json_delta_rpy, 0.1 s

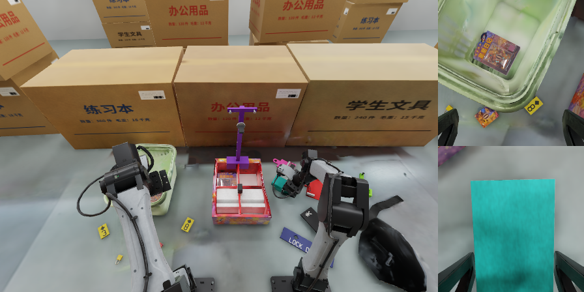R 386 -249 28, 21 26 -94, 79 -62 1, 76. L 248 312 274, 42 17 -89, 39 -92 1, 97. Camera -71 69 822, 68 1 -73, -1 -100 -2

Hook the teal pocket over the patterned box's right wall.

{"right": {"position": {"x": -4.6, "y": 1.9, "z": -0.1}, "rotation": {"roll": 0.5, "pitch": 1.4, "yaw": 0.2}, "grip": 0.44}, "left": {"position": {"x": 0.2, "y": -9.4, "z": 0.0}, "rotation": {"roll": -1.2, "pitch": -0.1, "yaw": -2.5}, "grip": 0.95}}
